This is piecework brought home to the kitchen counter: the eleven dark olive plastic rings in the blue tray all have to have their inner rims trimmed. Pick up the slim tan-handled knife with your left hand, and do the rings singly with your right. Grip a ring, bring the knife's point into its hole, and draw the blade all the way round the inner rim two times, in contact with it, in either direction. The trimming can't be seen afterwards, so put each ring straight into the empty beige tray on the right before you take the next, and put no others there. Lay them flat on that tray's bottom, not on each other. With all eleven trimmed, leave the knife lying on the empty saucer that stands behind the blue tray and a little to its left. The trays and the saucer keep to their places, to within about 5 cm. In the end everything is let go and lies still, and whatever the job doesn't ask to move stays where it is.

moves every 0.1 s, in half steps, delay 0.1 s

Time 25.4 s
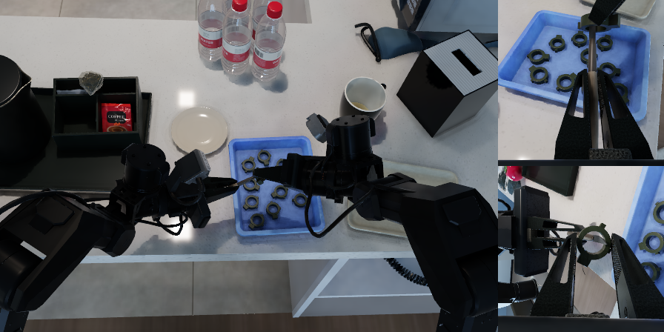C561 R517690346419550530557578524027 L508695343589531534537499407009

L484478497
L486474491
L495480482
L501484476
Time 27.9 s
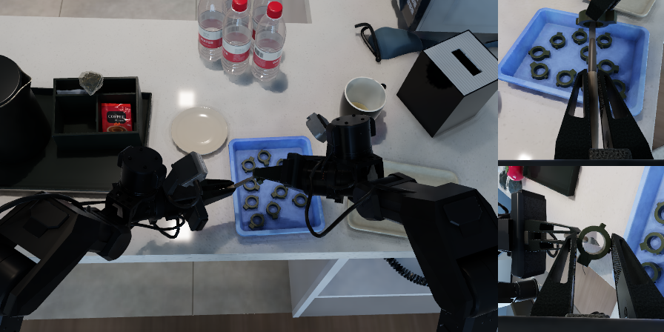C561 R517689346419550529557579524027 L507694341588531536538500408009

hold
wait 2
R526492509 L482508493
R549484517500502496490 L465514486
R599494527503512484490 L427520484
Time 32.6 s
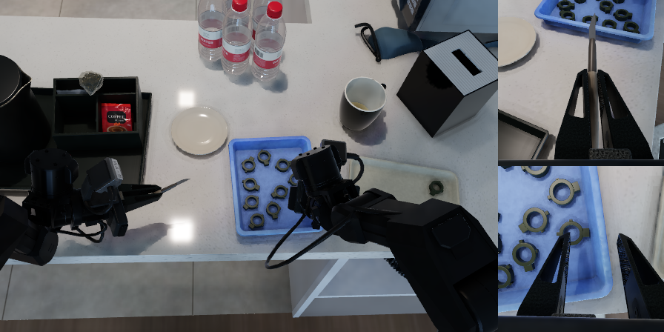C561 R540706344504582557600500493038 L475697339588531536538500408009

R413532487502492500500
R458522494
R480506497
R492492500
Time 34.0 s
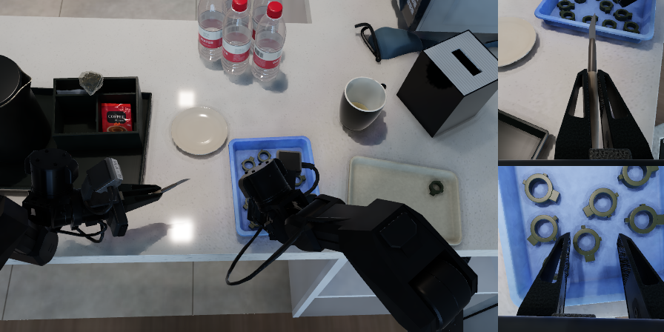C561 R528710342502581559600501496038 L475697339588531536538500408009

R494540494
R500538494
R502526498
R502522498
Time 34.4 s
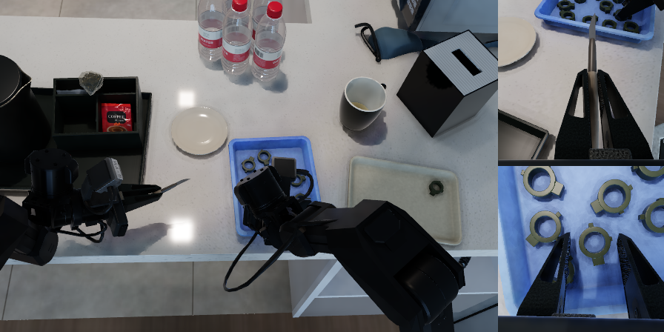C561 R527716342502581558600501496038 L475697339588531536538500408009

R504514498
R504510498
R502504498
R502504498
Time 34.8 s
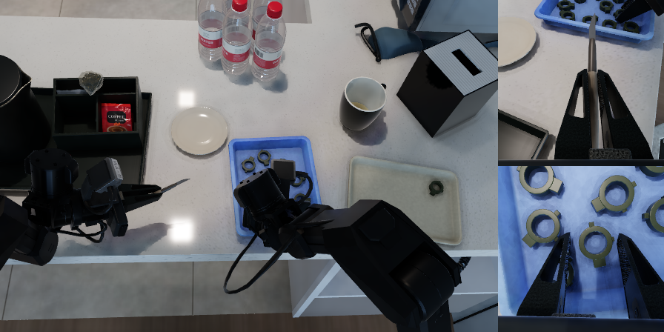C561 R527717342502581558600500496038 L475697339588531536538500408009

R502504498
R502504498
R502504498
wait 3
R502502500498502500462
R502502500498500500462
R502502500500500500473
R500500500500500500473
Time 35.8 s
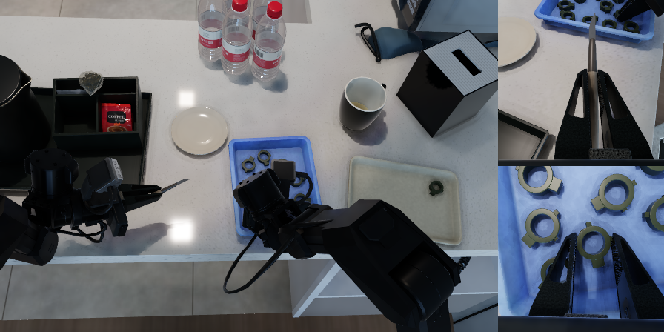C561 R527717342502581558600501496028 L475697339588531536538500408009

R500500500498500500473
hold
hold
R500476500
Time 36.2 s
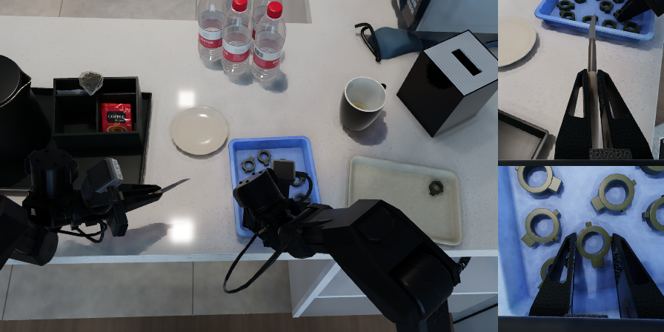C561 R527717342502582558600500496028 L475697339588531536538500408009

R500454500
R494432504499490522490
R483418511497482548490
R491424516497482558490
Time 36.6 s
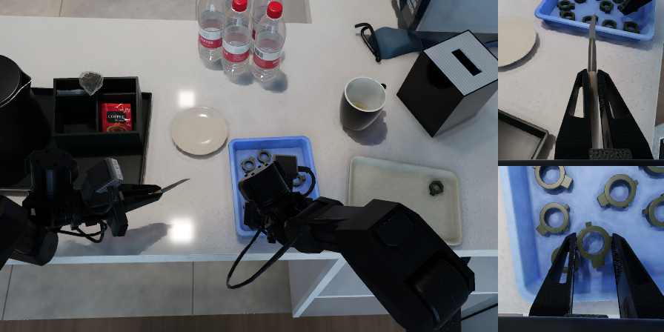C561 R525708341486584553599515503028 L475697339588531536538500408009

R493438516495480558490
R491450516493478556490 L528500500
R491452518493478556490 L558500499
R487452519495478556490 L606498494
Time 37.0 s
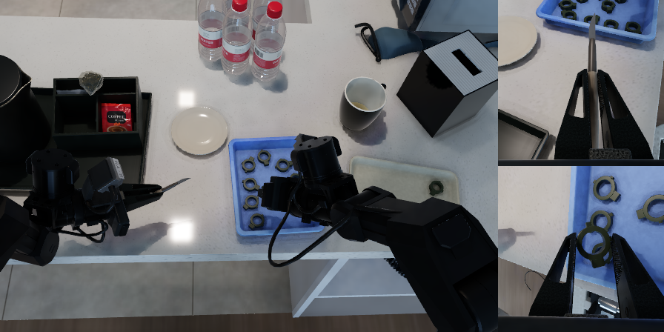C561 R521698342444572541582554517028 L478697339587532537539500408009

R483452521495480556490 L635498493
R485464521494484542490 L617500490502506498492
R487472521496490530490 L585502493
R491478516501496516490 L540502500
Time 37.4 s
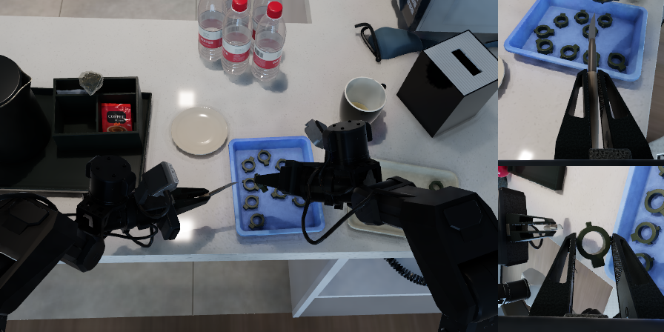C561 R517691344420552529559578523028 L498697338588531536538500407009

R500488508 L516500501
R500492504 L504500500
R500492504
R500492504
R500492504
R500494504
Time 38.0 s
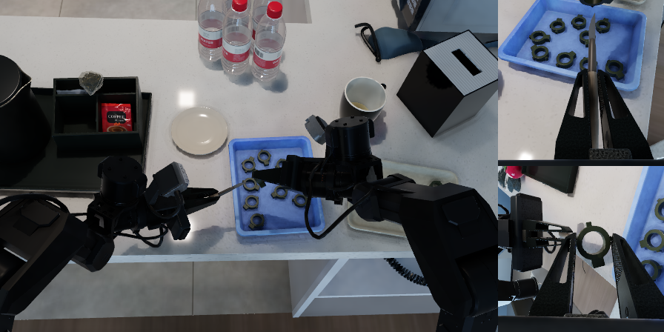C561 R517690345419551529557579524028 L500697338588531536538500407009

R502496502
hold
hold
hold
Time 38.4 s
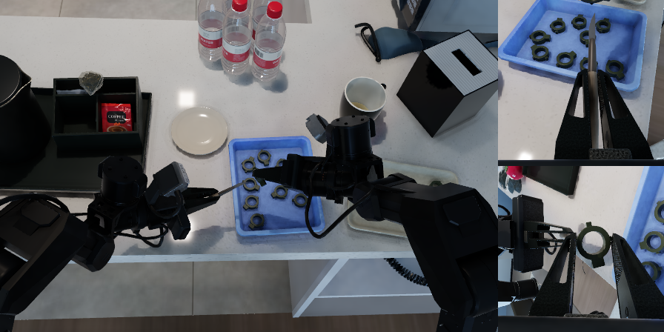C561 R517690345419550529557579524028 L500697338588531536538500407009

L514498505
L524496507
L532492508
L532490510
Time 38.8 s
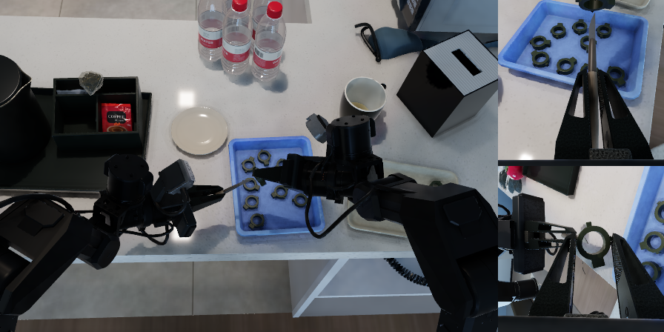C561 R517690345419550529557579524028 L504696339588531536538500408009

L524490501
L517490491
L513504489
L512514493
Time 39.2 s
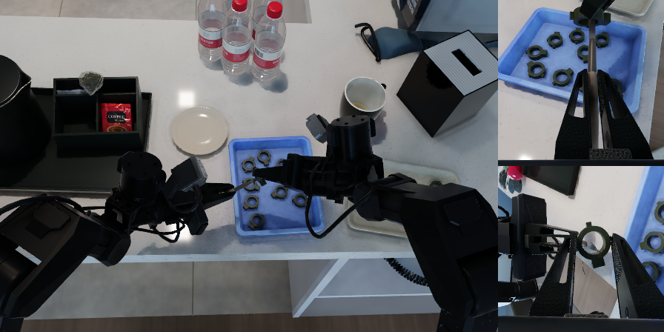C561 R517690345419550529557579524028 L507695340588531537539501408009

L508518504
L501520514
L495512518
L489506521
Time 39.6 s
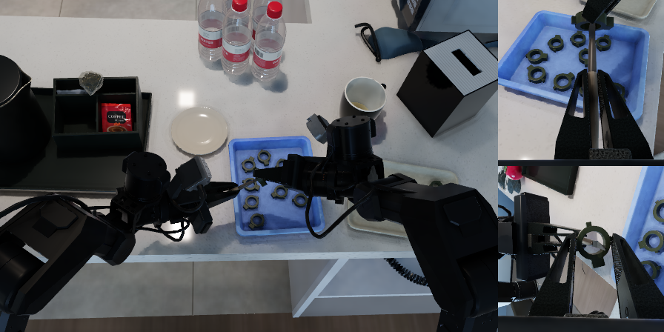C561 R517690346419551529557578523028 L509696341588530536538501407009

L483498517
L481490515
L479484509
L480478501
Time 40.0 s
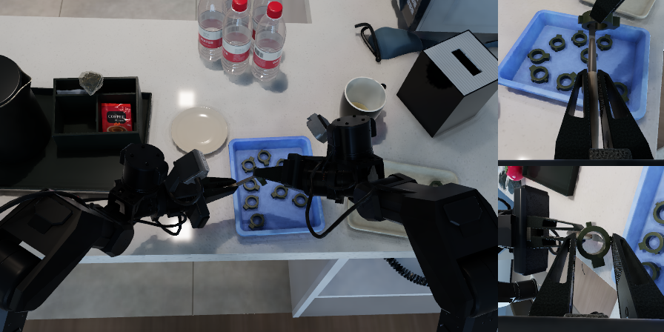C561 R517689346419550530557579524028 L507695342589531534536499407009

L484476493
L489478483
L497486478
L505492476
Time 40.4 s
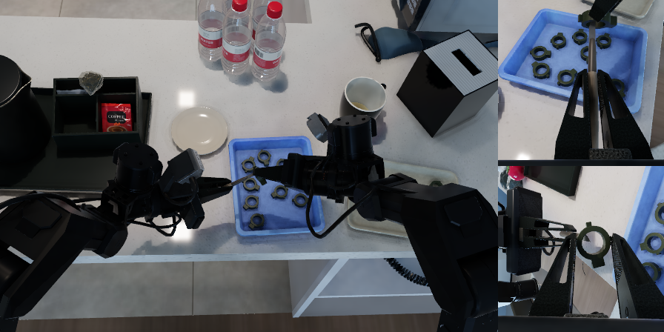C561 R517689346418550529556579524028 L505693341588532536538499408009

L511500479
L513508481
L515516489
L516522495
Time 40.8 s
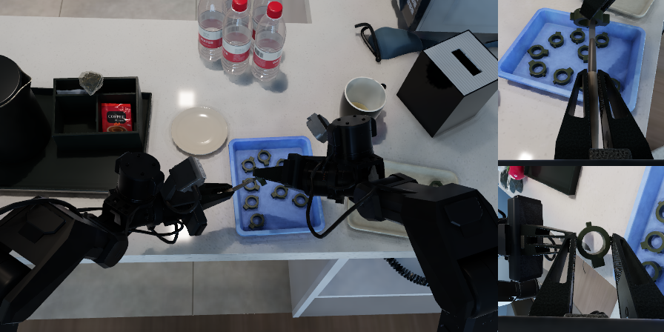C561 R517689345418550529557579524028 L506694339587531538540501408009

L512522505
L507522510
R498496502 L501516518
L495512522
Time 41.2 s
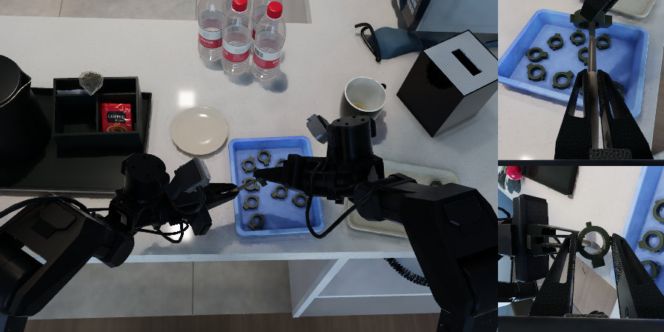C561 R518690346419551529558578523028 L509696341588530537538501408009

L489502521
L483496519
L479488511
L478482507
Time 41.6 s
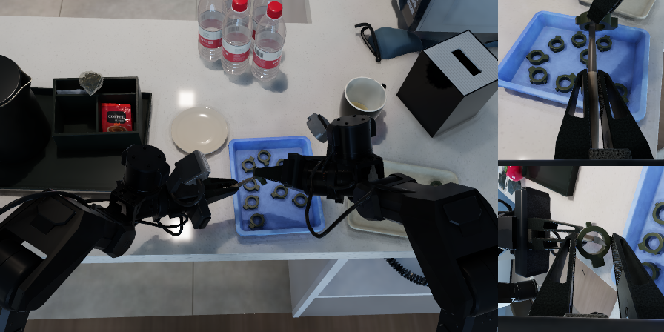C561 R517690346419550530557578524028 L508695343589530534536499407009

L482478497
L486474491
L493482482
R500504498 L499488476
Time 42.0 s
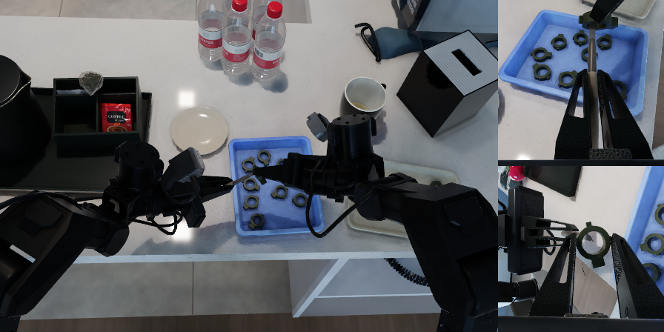C561 R517689346418550529557579525028 L505693341588532536538499407009

R500504498 L505496476
L511502477
L515512483
L517518489
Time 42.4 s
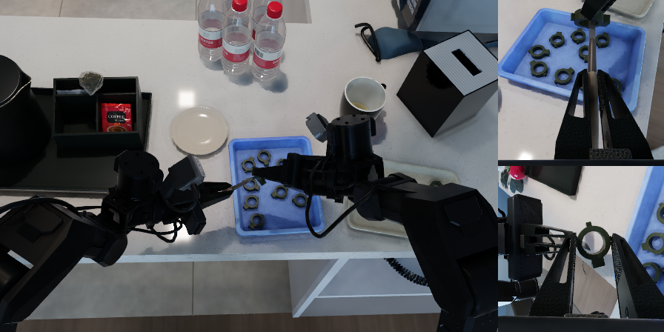C561 R517689345418550529557579524028 L506693339587531538540501408009

L514522497
L512524503
L505520512
L501516518
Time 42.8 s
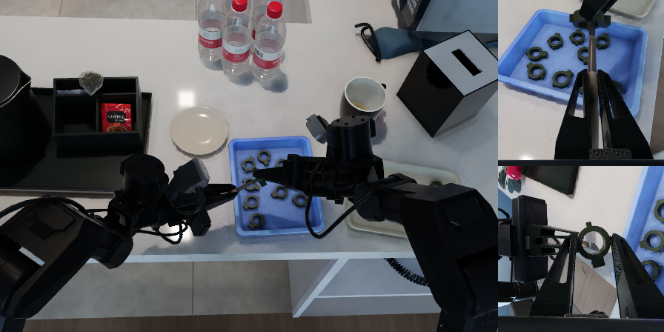C561 R517690345419551529557578523028 L508696340588530538539501408009

L493508520
L487504521
L481494515
L479488513
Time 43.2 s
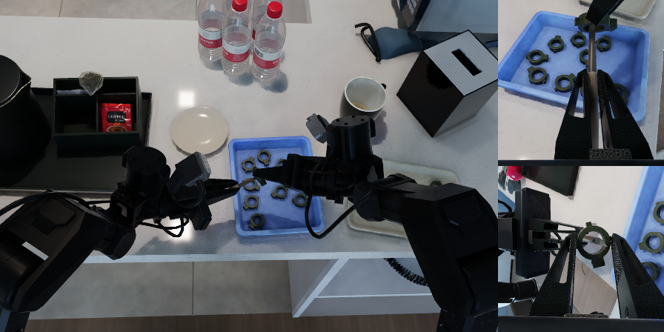C561 R517690346419550530557578524028 L508695342589530534536500407009

L486490497
L497494482
L499498484
L501498490
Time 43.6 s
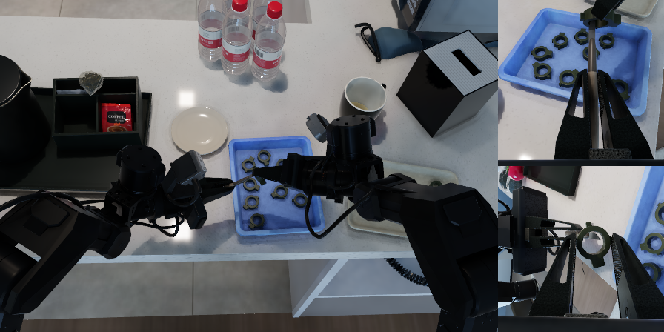C561 R517689346418550529557579524028 L507695341588531536538500408009

L500496496
L498496498
hold
hold
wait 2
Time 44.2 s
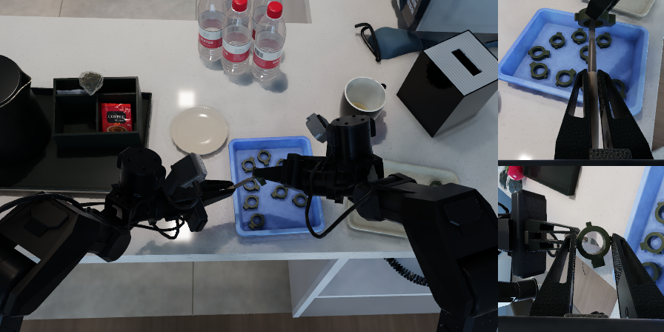C561 R517689346419550529557579524028 L507695341588531536538500407009

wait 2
R526492509500500498490 L482508493
R551486519500502494490 L467516486
R601494529503514480490 L427520484
R633510529506520468490 L396518488
